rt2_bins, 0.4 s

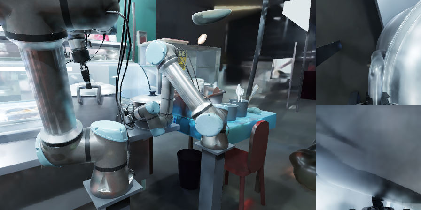R 489 17 91, 89 19 -42, 37 24 90, 0. L 336 261 344, -5 -16 -99, 95 -30 0, 13. Camera -565 521 429, 78 -59 -20, -60 -80 0

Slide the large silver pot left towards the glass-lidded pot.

0 129 145 128 128 128 128 255 130 148 128 128 128 128 255
